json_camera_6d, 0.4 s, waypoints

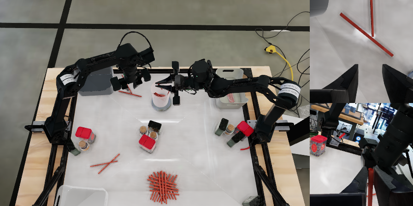R 14 -76 956, -98 4 17, -2 -99 11, 5. L -113 -70 1088, -7 49 87, 92 -31 25, 26. Camera 1049, -1 -42 -91
{"right": {"position": [0.014, -0.076, 0.956], "rotation": [-0.172, -0.108, -0.979, -0.018, -0.993, 0.112], "gripper": 0.005}, "left": {"position": [-0.113, -0.070, 1.088], "rotation": [-0.389, -0.815, 0.429, 0.919, -0.307, 0.248], "gripper": 0.026}}

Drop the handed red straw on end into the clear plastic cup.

{"right": {"position": [0.023, -0.085, 0.969], "rotation": [-0.183, -0.241, -0.953, -0.005, -0.969, 0.246], "gripper": 0.000}, "left": {"position": [-0.114, -0.072, 1.109], "rotation": [-0.427, -0.807, 0.408, 0.891, -0.300, 0.340], "gripper": 0.026}}
